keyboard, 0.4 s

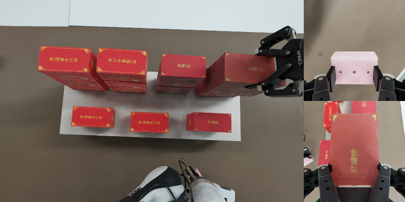R 238 432 125, -52 86 -3, 4 6 100, 62. L 196 783 -199, 14 99 -1, 54 -8 -84, 54. Camera 876, 3 99 14, 100 -3 0

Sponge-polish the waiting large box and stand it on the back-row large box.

R> a2 f10 w1 x39 L> d14 f42 s11 i1 q1 j4 x40
